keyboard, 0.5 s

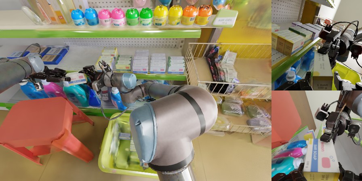R -327 480 521, -93 18 33, -8 -95 31, 65. L -396 467 509, 91 41 8, 22 -31 -92, 48. Camera 1093, -4 76 65, 100 5 0

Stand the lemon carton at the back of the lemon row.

R> x40 L> x48
